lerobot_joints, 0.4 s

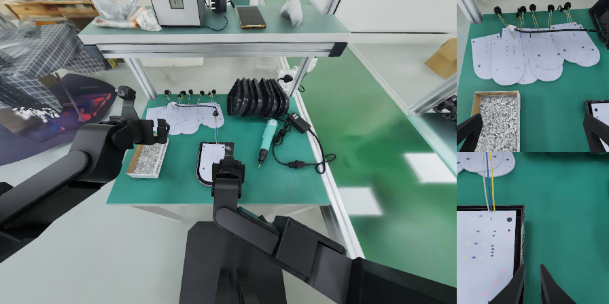R joints -6 -1 63 -95 14 -65 58, 454 22 56, 79 -5 -61, -6 -100 0, 14. L joints 16 -51 -39 127 40 47 -55, 512 264 184, 74 -6 -67, -8 -100 0, 97. Torso joints 20. Base. Camera 217 26 537, 50 0 -87, 0 -100 0
{"right_j1.pos": -6.1, "right_j2.pos": -0.6, "right_j3.pos": 62.5, "right_j4.pos": -94.9, "right_j5.pos": 13.7, "right_j6.pos": -65.3, "right_j7.pos": 58.4, "right_grip.pos": 14, "left_j1.pos": 15.5, "left_j2.pos": -51.1, "left_j3.pos": -38.7, "left_j4.pos": 127.0, "left_j5.pos": 39.7, "left_j6.pos": 46.8, "left_j7.pos": -55.2, "left_grip.pos": 97, "t1.pos": 20.0, "forward.pos": 0.0, "left.pos": 0.0, "turn_left.pos": 0.0}

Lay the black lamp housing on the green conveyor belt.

{"right_j1.pos": -6.8, "right_j2.pos": -1.0, "right_j3.pos": 62.7, "right_j4.pos": -94.6, "right_j5.pos": 13.9, "right_j6.pos": -65.4, "right_j7.pos": 58.5, "right_grip.pos": 15, "left_j1.pos": 15.5, "left_j2.pos": -51.1, "left_j3.pos": -38.7, "left_j4.pos": 127.0, "left_j5.pos": 39.7, "left_j6.pos": 46.8, "left_j7.pos": -55.2, "left_grip.pos": 98, "t1.pos": 20.0, "forward.pos": -0.2, "left.pos": -0.1, "turn_left.pos": 0.0}
